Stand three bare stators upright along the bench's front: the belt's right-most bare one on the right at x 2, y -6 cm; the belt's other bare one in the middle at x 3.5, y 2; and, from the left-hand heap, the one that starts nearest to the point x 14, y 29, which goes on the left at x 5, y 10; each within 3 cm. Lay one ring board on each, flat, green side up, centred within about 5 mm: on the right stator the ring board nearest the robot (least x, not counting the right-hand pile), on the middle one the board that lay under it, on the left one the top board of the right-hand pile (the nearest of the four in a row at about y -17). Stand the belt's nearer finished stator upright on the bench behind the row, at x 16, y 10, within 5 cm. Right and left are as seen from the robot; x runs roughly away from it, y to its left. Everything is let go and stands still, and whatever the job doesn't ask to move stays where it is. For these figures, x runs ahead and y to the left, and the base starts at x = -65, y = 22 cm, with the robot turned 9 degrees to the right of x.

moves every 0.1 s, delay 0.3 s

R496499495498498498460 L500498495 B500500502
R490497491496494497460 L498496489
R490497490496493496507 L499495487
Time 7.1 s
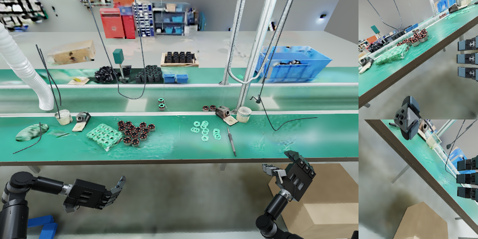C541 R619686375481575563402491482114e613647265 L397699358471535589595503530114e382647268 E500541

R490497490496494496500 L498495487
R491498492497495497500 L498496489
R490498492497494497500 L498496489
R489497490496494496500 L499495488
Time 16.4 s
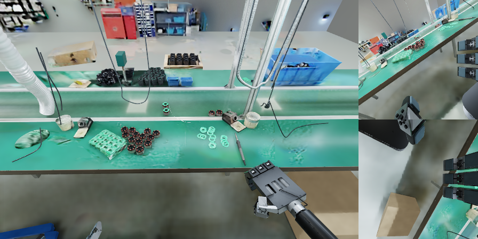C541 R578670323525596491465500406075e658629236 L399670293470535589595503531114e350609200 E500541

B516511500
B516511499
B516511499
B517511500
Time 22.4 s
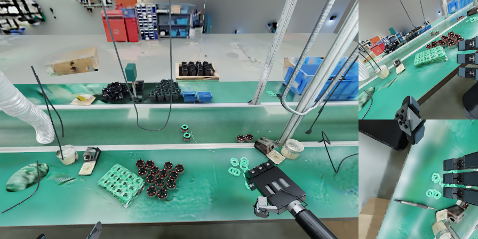C541 R579669324525596491465500406075e658628236 L399669295471535589595503530114e349608202 E500541

B516511499
B517510499
B517510500
B517510500
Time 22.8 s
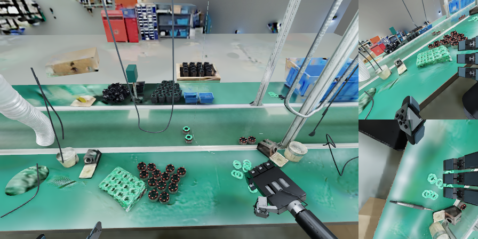C541 R580669324525596491465500406075e658628237 L400669295471535589595503530114e350608203 E500541

B517511499
B517511500
B517511500
B517511499
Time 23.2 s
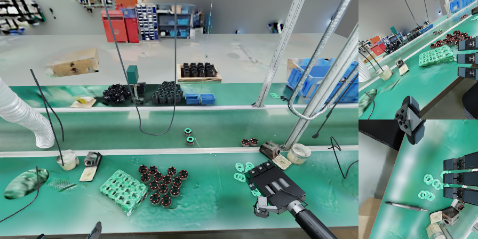C541 R577671329525596491465500406075e656630242 L398672300471535589595503530114e348611207 E500541

B516511499
B516510499
B516510499
B517510500
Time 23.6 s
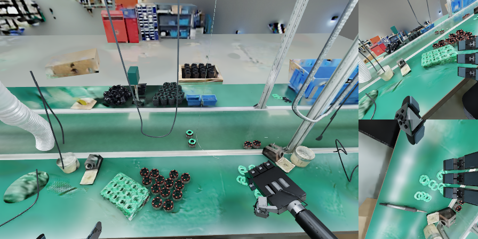C541 R580667324525596491466500406075e659627237 L400668294470535589595503531114e351607201 E500541

B517511500
B517511500
B517511500
B517511499
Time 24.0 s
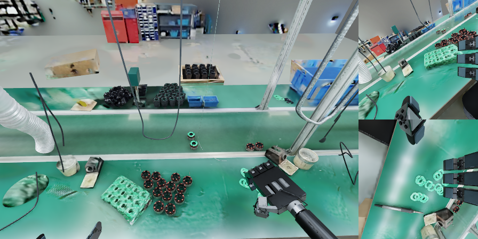C541 R578669325525596491465500406075e657628238 L398670295470535589595503531114e349609202 E500541

B517510499
B516510500
B516510500
B512508500
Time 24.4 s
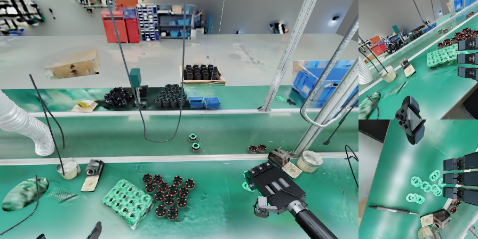C541 R578671327525596491466500406075e657630241 L398672297470535589595503531114e349610204 E500541

B508506499
B504503500
hold
hold
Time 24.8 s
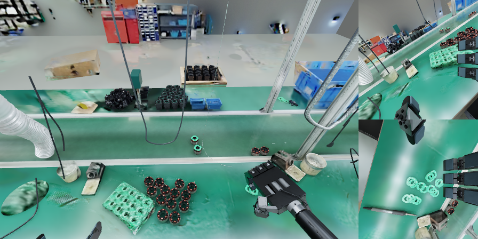C541 R576667322525596491465500406075e655626235 L396668292470535589595503531114e347607199 E500541

hold
R496503501500499499500e497503501
R485510502501498499500e488510503
R468517504503496499500e477519506
R452523506505494498500e466526511
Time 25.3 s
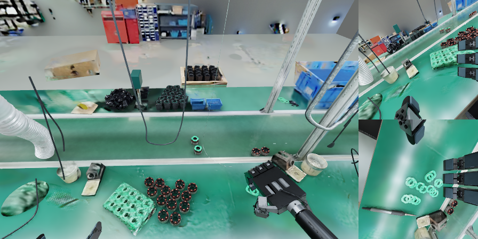C541 R577667322525596491466500406075e656627235 L398668293470535589595503531114e349607200 E500541

R435523507507491498500e457529516
R420520506508487497500e450529522
R411514503510484496500e446526526
R408507501512483496500e446521529
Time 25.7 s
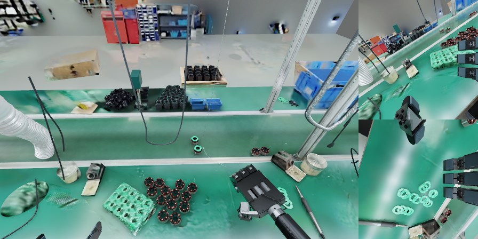C541 R562675323528596498473506404075e645635239 L398668293470535589595503531114e349607200 E500541

R415500499513483495500e450514529
R427496498513485495500e457509526
R443495498511488496500e466505521
R466496499507493497500e479502513
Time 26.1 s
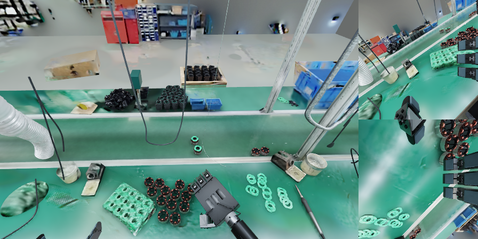C541 R525681324532593519496521402075e624645249 L398668293470535589595503531114e349607200 E500541

R487498500503497499500e492501505
R497499500
hold
hold
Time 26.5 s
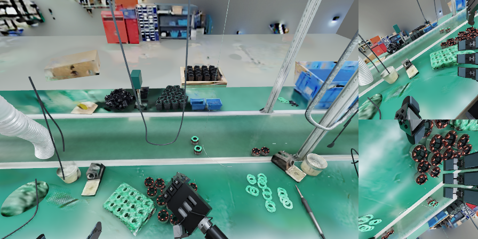C541 R505680323532588535512533406075e611647256 L398668293470535589595503531114e349607200 E500541

hold
R501503501
R502506501
R502507500
R501506500e498500489
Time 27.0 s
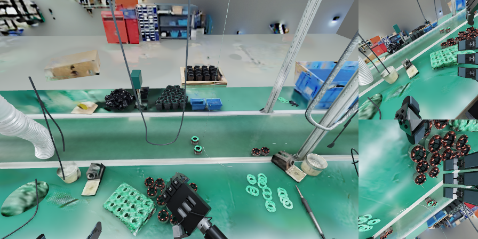C541 R504680323532588536512534407075e611647257 L398668293470535589595503531114e349607200 E500541

R501505501e497500486
R502505500
R501504500
R501504500
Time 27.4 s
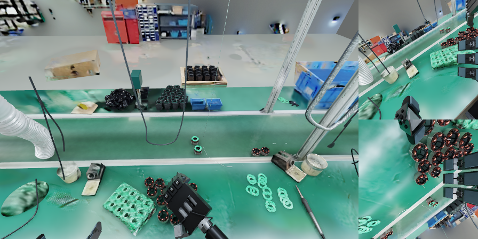C541 R506682324532588536512534407075e612647256 L398668293470535589595503531114e349607200 E500541

R501504500
R500504500e498500493
R500503501e497500491
R501503501
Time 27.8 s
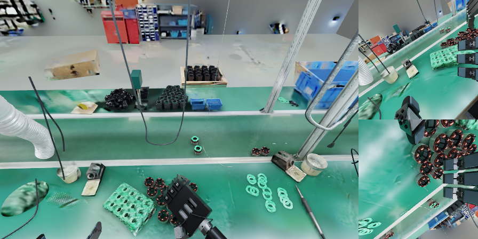C541 R506684323532588536512534407075e612647254 L398668293470535589595503531114e349607200 E500541

R501502500
R501503500
R501503500
R500502500
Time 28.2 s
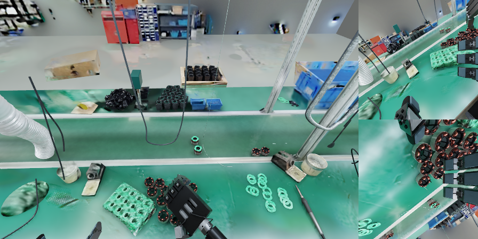C541 R506685324532588536512534407075e611647253 L398668293470535589595503531114e349607200 E500541

R500502500
R501503500e498500494
R501503500e498500494
R501503500
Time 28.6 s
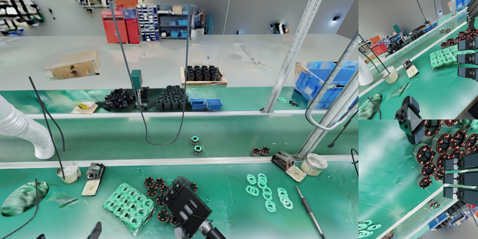C541 R506687323532588536512534407075e611647253 L398668293470535589595503531114e349607200 E500541

hold
hold
hold
hold
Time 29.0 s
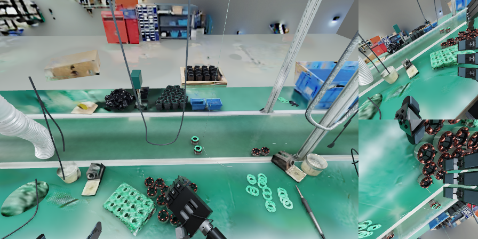C541 R507688324532587536512534407075e611647252 L398668293470535589595503531114e349607200 E500541

hold
R498506500
R497512499
R497510499
R498505500
R500503500
R500504500e498500495
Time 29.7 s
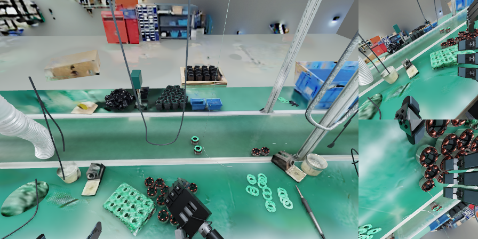C541 R506691323532588536512534407075e610647253 L398668293470535589595503531114e349607200 E500541

R500504500e497500494
R500504501
R500505500
R503502498
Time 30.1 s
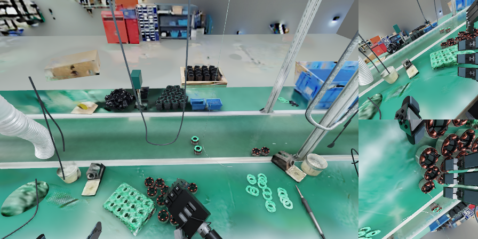C541 R505692324532588536512534407075e609647253 L398668293470535589595503531114e349607200 E500541

R505500495
R505500493
R506501494
R508501492
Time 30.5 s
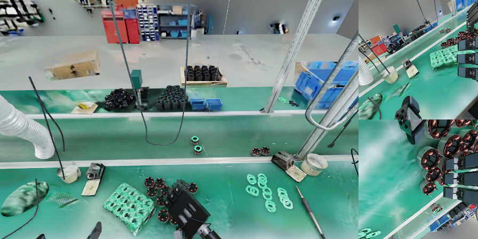C541 R506694323532588536512534407075e609647252 L398668293470535589595503531114e349607200 E500541

R509500490e508498487
R507501493e505499488
R507501493
R508500492
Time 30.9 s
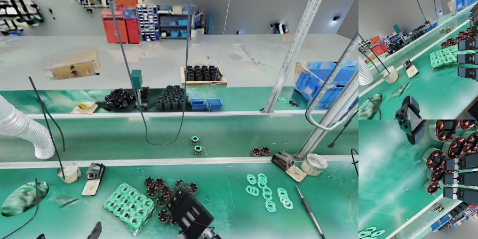C541 R509694320532588536512534407076e612647250 L398668293470535589595503531114e349607200 E500541

R507501492
R506501494
R506501494
R506500494
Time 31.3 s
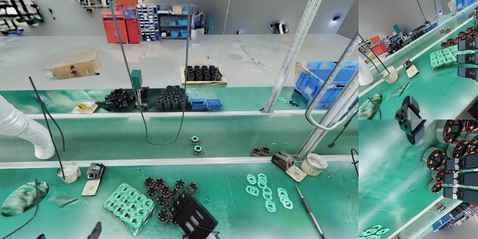C541 R512694317532588536512534407076e615646246 L398668293470535589595503531114e349607200 E500541

R505500494
R505501495
R505501496
R504500496
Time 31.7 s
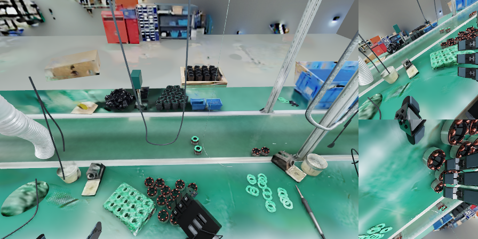C541 R514694314532588536512534407076e617645244 L398668293470535589595503531114e349607200 E500541

R503500496
R503500496
R503501497
R503501498
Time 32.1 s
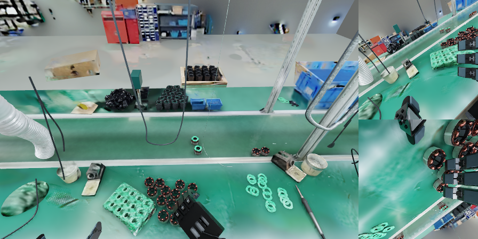C541 R516694313532588536512534407076e619645243 L398668293470535589595503531114e349607200 E500541

R502500497
R502500497
R502501498
R502501498
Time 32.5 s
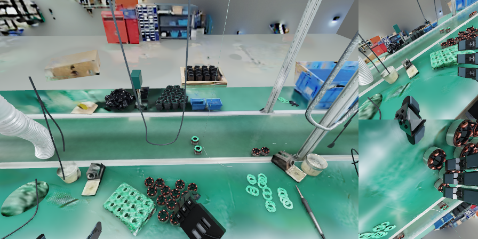C541 R517694311532587536512534407075e620645242 L398668293470535589595503531114e349607200 E500541

R502500498
R503500498
R503501498
R502501498e500499494
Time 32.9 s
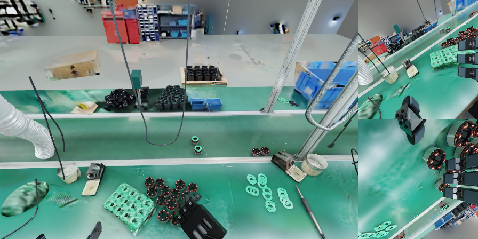C541 R517694311532587536512534407075e621645242 L398668293470535589595503531114e349607200 E500541

R502500498e500499494
R502500497
R502501498
R502501498
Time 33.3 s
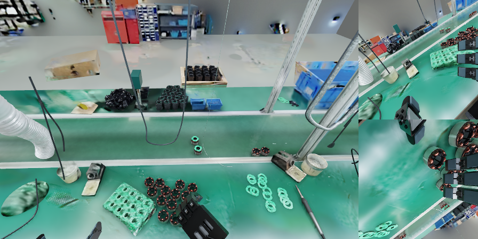C541 R519694310532587536512534407076e622644240 L398668293470535589595503531114e349607200 E500541

hold
hold
hold
hold
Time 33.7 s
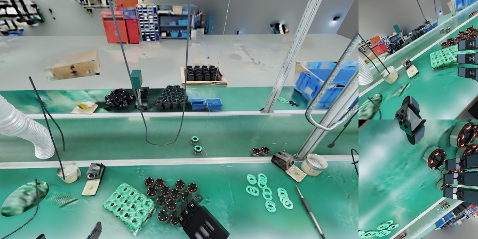C541 R519694309532587536512534407075e622644240 L398668293470535589595503531114e349607200 E500541

R497500503
R494500506
R496500504
R499494501
R500488500
R500486500
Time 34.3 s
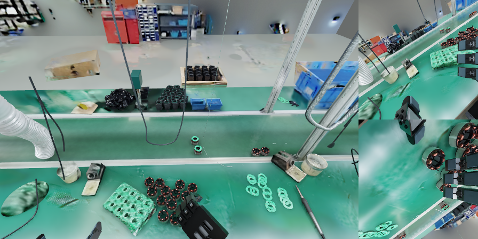C541 R518694310532587536512534407075e621644240 L398668293470535589595503531114e349607200 E500541

R500486500
R500486500
R500489500
R500495500
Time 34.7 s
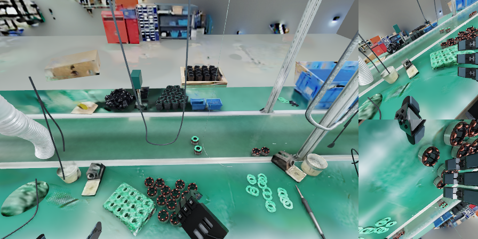C541 R518689310532587536512534407075e622644239 L398668293470535589595503531114e349607200 E500541

hold
hold
hold
R498497504499504502500e492500495
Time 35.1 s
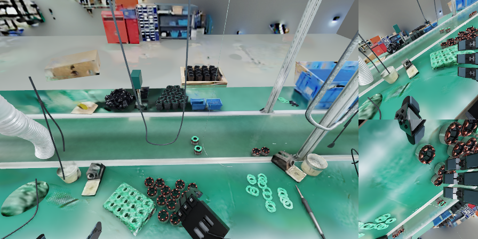C541 R518686310532587536512534407075e621643237 L398668293470535589595503531114e349607200 E500541

R495492513495514507500e472500485
R494490519490524512500e450497475
R497495516485530513500e436491469
R501505505481532512500e434484469
R502511493481527509500e444481475
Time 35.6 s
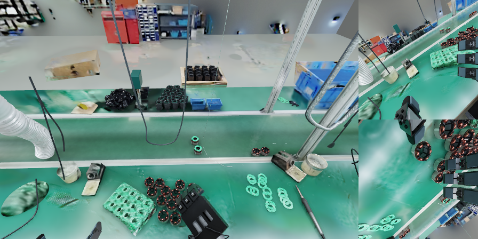C541 R517683314531591528497530405075e614643233 L398668293470535589595503531114e349607200 E500541

R501510490487517505500e464485483
R500504494495506502500e487494493
R500501498
hold
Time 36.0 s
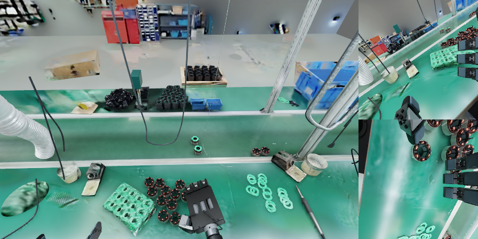C541 R518685316521597494455504411075e591637222 L398668293470535589595503531114e349607200 E500541

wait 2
R500504501500500500494
R501508501500500500494
R501508502
R501507502
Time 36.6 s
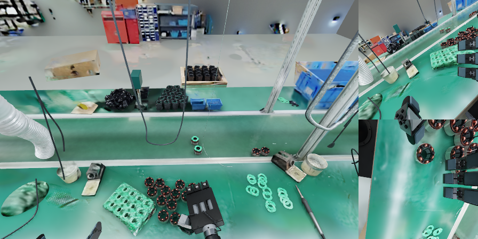C541 R518686315520597490453500412072e588636221 L398668293470535589595503531114e349607200 E500541

R501504501
R501504500
R500505500
R500506501
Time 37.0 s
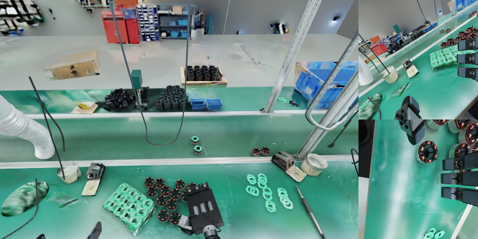C541 R518690315520597489453500412069e588637222 L398668293470535589595503531114e349607200 E500541

R500505501e504504507
R500502500e504504506
R500503500
R500504500
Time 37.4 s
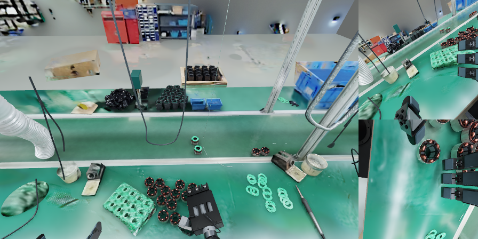C541 R518692315520597489453500412069e589637223 L398668293470535589595503531114e349607200 E500541

R501504500
R500503501
R500502501
R500502500
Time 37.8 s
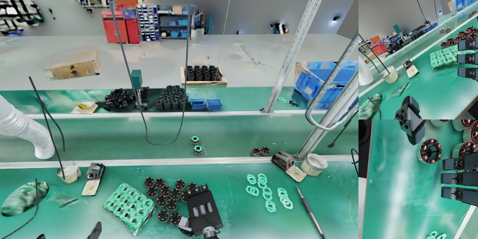C541 R518693315520597489453500412069e589638225 L398668293470535589595503531114e349607200 E500541

R500503500
R500503500
R500502500
R501503500
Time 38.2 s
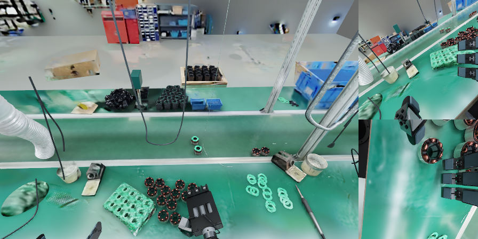C541 R518694315520597489453500412069e589639225 L398668293470535589595503531114e349607200 E500541

R500503500
R500503500
R500502501
R500502500e503503505
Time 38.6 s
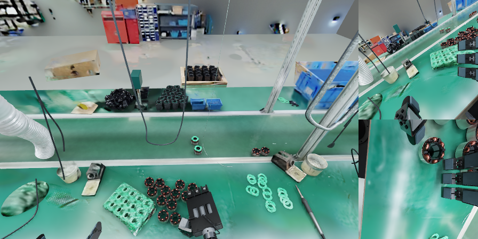C541 R518695315520597489453500412069e590639226 L398668293470535589595503531114e349607200 E500541

Re503503505
hold
hold
hold
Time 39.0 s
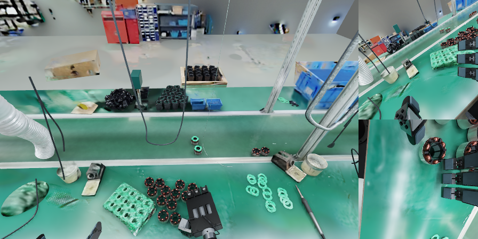C541 R518696315520597490453500412069e590639227 L398668293470535589595503531114e349607200 E500541

hold
R500500500500500500463
R500500500500500500463
hold
hold
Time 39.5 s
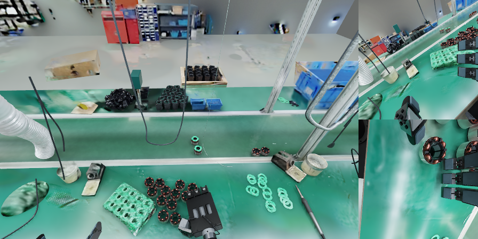C541 R518696315520597490453500412050e590640227 L398668293470535589595503531114e349607200 E500541

hold
hold
hold
hold
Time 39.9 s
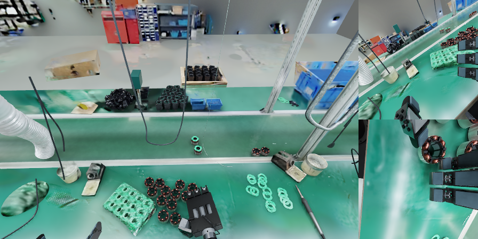C541 R518696315520597489452500412032e590640227 L398668293470535589595503531114e349607200 E500541

R500496500
R500491500
R500487500
R500486500
R500487500
R499486500
R499486500
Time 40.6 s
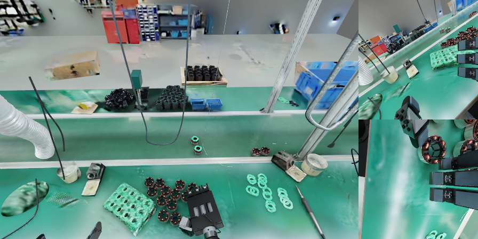C541 R519693315521597490453501412032e590639226 L398668293470535589595503531114e349607200 E500541

R500486500
R500492499
R500492499
R500488500e501500500
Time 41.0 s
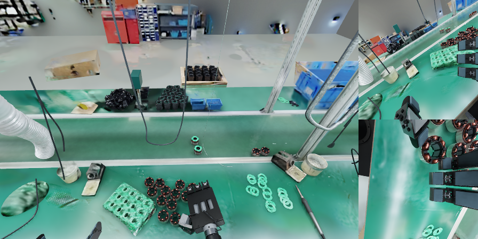C541 R519687315521597490453501412032e590638224 L398668293470535589595503531114e349607200 E500541

R499485500e500500500
R499486500
R500487500
R500493500
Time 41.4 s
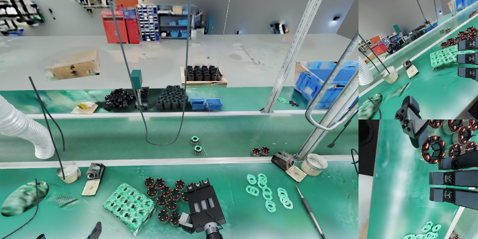C541 R519683315521597489453501412032e590637222 L398668293470535589595503531114e349607200 E500541

hold
hold
hold
hold
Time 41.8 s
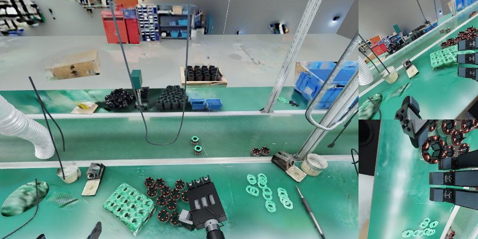C541 R519678315521597490453501412032e589637221 L398668293470535589595503531114e349607200 E500541

R507504500e507501499
R527512499e524504497
R550519497e547504494
R569521495e565501492
R577515493500497499500e577494493
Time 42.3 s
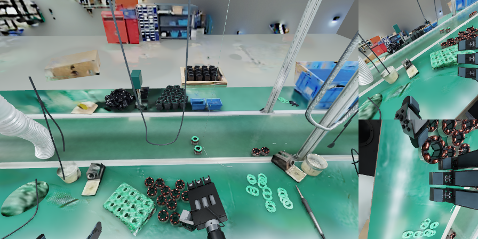C541 R521679315520597490453500412032e593637221 L398668293470535589595503531114e349607200 E500541

R575505490500494498500e583486495
R566498488500493498500e579479499
R551491487500492500500e570475502
R536489489500492500500e554476504
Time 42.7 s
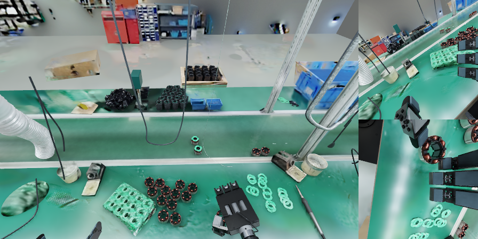C541 R549685313520597490455500411032e619636218 L398668293470535589595503531114e349606200 E500541

R520492493500495500500e532484504
R507497497e512494502
hold
hold
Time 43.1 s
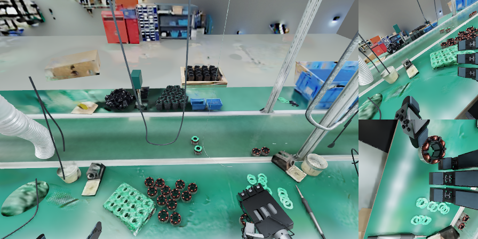C541 R568682308522597492464500407032e645627218 L398668293470535589595503531114e349606200 E500541

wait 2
R500506501
R500512501
R500513500
R500512500
